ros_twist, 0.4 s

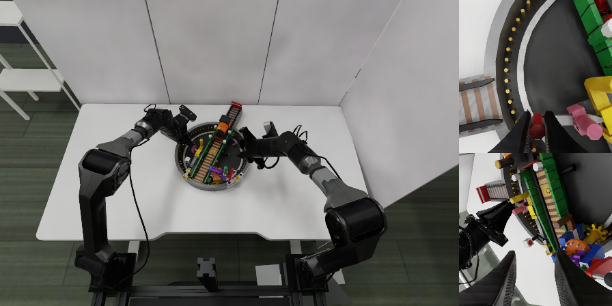R 346 -80 193, 36 62 -70, -55 -46 -69, 31. L 459 115 71, 25 -25 -94, -69 -73 2, 10. Camera -106 -36 939, 51 -2 -86, 1 -100 3

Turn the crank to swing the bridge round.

right_twist: {linear: {x: -0.048, y: -0.019, z: -0.003}, angular: {x: 0.22, y: 0.41, z: -0.53}}
right_gripper: {position: 0.031}
left_twist: {linear: {x: 0.000, y: 0.000, z: 0.000}, angular: {x: 0.00, y: 0.00, z: 0.00}}
left_gripper: {position: 0.005}
